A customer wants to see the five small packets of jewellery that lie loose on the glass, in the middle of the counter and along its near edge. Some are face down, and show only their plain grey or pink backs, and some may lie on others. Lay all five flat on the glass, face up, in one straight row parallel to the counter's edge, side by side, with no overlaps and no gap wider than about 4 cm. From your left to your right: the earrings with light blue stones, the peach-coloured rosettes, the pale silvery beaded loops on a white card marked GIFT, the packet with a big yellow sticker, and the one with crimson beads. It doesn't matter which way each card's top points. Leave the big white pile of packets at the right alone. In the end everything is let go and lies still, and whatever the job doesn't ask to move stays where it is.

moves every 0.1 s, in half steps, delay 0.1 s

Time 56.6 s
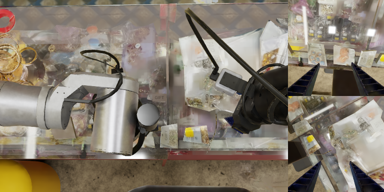C576 R546704292466593514545503589067e615606250 L484709278498600509599501513075e421633272

L432496501500490500500
L432498501500490500500
L430500501500488500500
L432500501500488500500
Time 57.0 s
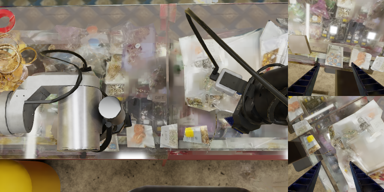C576 R546704292466593514545503589067e615606250 L469709279497600509598501521075e408629265

L432502501500490498500
L436504501498490498500
L444506499498490500500
L458504500500492500500
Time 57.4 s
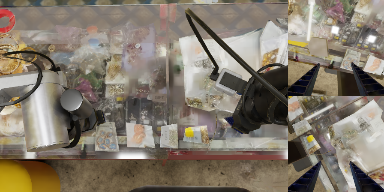C576 R546704292466593514545503589067e615606250 L456709279497600508596500529075e397625256

L466508500
L474510501500496500500
L478512501
L480510501500496500500
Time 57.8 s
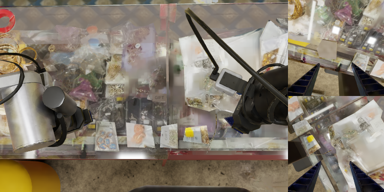C576 R546704292466593514545503589067e615606250 L449710280497600508595500532075e394623251

L482508501
L486508501500496500500
L488508501
L488506501
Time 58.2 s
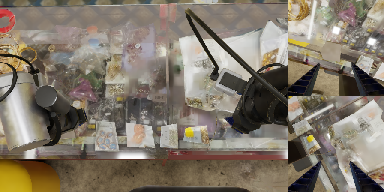C576 R546704292466593514545503589067e615606250 L447711280497600508594500534075e392622249

L488506501
L488506501500498500500
L492504502
L496504502
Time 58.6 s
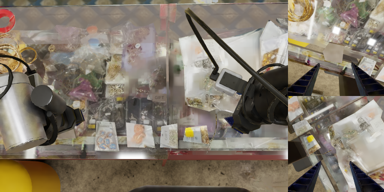C576 R546704292466593514545503589067e615606250 L445712280497600508594500535075e391622248

hold
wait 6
L494522500
L490542502
L492544498
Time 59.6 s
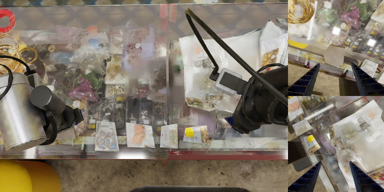C576 R546704292466593514545503589067e615606250 L444715280497600509594500535075e391623248

L498534498
L500524498
L500518498
L500510500500498500463
